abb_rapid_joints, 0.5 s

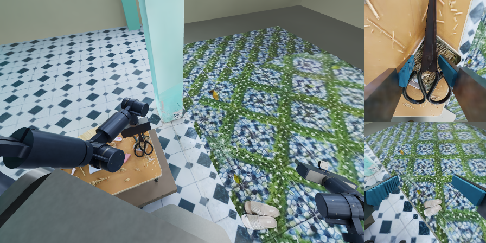R joints 111 -91 72 78 -10 -53 -157, 634 -404 168, 74 0 -68, 0 -100 -1, 92. L joints -116 -97 85 -56 9 82 -45, 526 460 28, 0 1 -100, 71 -71 -1, 42. Torso joints 491. Base. Head 22 52. Camera 145 29 860, 57 23 -79, 38 -93 1
T_ROB_R: MoveAbsJ [110.9,-90.6,72.2,77.8,-10.2,-53.0,-157.5], vmax, fine, tool0;
T_ROB_R: g_MoveTo 91.7;
T_ROB_L: MoveAbsJ [-115.8,-97.0,85.0,-56.0,9.0,81.6,-45.0], vmax, fine, tool0;
T_ROB_L: g_MoveTo 41.7;
Set_torso [491.1];
Set_base [0.0,0.0,0.0];
Set_head [22.0,51.9];

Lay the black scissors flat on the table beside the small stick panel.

T_ROB_R: g_MoveTo 91.6;
T_ROB_L: MoveAbsJ [-115.6,-97.0,84.9,-56.9,9.0,82.3,-44.8], vmax, fine, tool0;
T_ROB_L: g_MoveTo 0.0;
Set_base [-0.2,0.0,0.0];
